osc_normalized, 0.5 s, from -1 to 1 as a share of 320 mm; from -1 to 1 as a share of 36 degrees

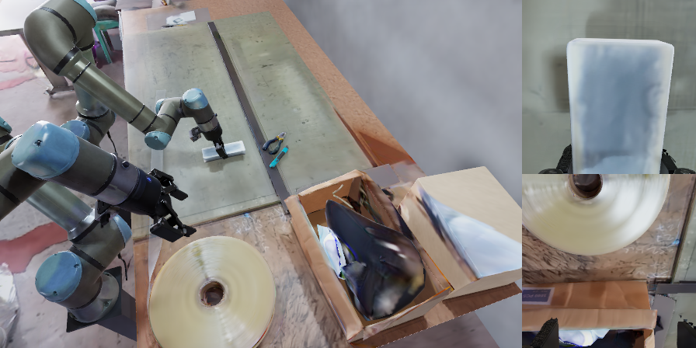R 375 -324 431, 50 -1 -87, -1 100 -1, 88. L 532 175 51, 24 -1 -97, 3 100 0, 61. Camera 429 -675 998, 18 58 -80, 95 -30 0

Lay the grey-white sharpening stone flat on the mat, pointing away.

[0.000, 0.000, 0.000, 0.000, 0.000, 0.000, -1.00, -0.034, 0.094, -0.013, 0.011, 0.001, 0.034, 0.55]
